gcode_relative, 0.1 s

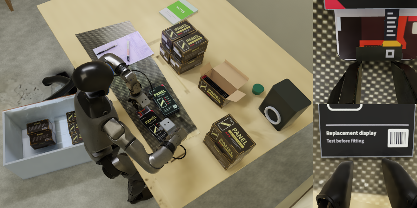R 223 -195 17, -5 42 -91, 100 8 -1, 27. L 206 33 14, 2 -26 -97, -100 -8 0, 27. Camera -143 -597 1239, 30 42 -86, 82 -58 1

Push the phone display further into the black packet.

T1 G91 G1 X0.0 Y0.0 Z0.0 A0.0 B0.0 C0.0 S26.5
T2 G91 G1 X0.5 Y-3.4 Z0.0 A-0.8 B0.0 C0.1 S26.3
